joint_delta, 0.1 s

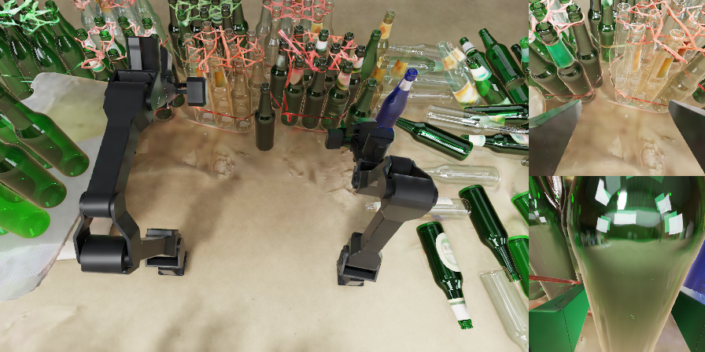R joints -8 99 25 60 -12 -2, 419 -250 103, 97 8 -23, 8 -100 -1, 62. L joints 0 71 74 -45 0 -1, 354 234 281, 75 1 -67, 2 -100 0, 85. Camera -174 -3 853, 47 1 -88, 5 -100 2

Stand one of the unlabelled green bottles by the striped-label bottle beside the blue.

R492534518515490497476
